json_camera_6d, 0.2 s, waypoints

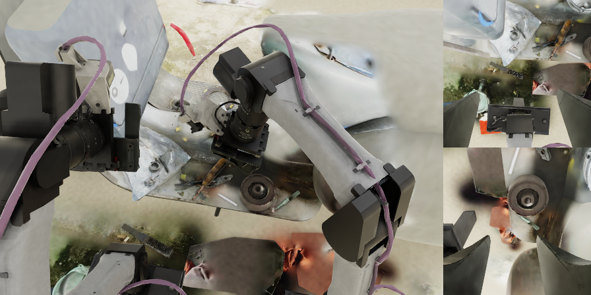R 55 27 698, -23 52 82, 23 -79 57, 53. L -189 3 550, 6 -21 98, 100 7 -5, 87. Camera 811, 0 -55 -84
{"right": {"position": [0.055, 0.027, 0.698], "rotation": [-0.945, -0.322, -0.059, 0.234, -0.790, 0.567], "gripper": 0.053}, "left": {"position": [-0.189, 0.003, 0.550], "rotation": [0.056, -0.976, -0.210, 0.997, 0.067, -0.046], "gripper": 0.087}}

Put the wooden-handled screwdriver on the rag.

{"right": {"position": [0.033, 0.020, 0.713], "rotation": [-0.970, -0.111, -0.217, -0.034, -0.818, 0.574], "gripper": 0.044}, "left": {"position": [-0.188, 0.003, 0.550], "rotation": [0.056, -0.976, -0.210, 0.997, 0.068, -0.047], "gripper": 0.087}}
